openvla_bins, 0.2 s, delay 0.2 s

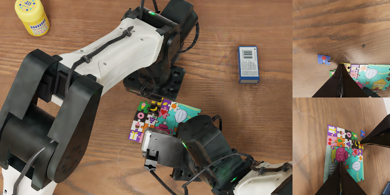R 49 77 874, -42 -25 87, 23 -96 -16, 0. L 17 -5 911, 3 38 92, 94 29 -15, 0. Camera 850, -5 -40 -92

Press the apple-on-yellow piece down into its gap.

128 128 128 128 128 128 0 128 127 126 130 129 127 0
